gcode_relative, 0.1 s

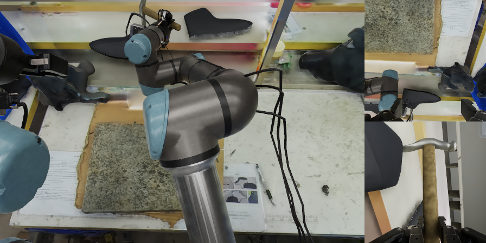R 858 46 169, 87 -29 -41, 38 -16 91, 25. L 375 285 443, 51 -2 -86, 0 100 -2, 87. Camera 10 8 859, 52 -1 -85, -1 -100 0

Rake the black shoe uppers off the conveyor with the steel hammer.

T1 G91 G1 X-5.7 Y-0.4 Z0.0 A0.0 B0.0 C0.0 S0.2
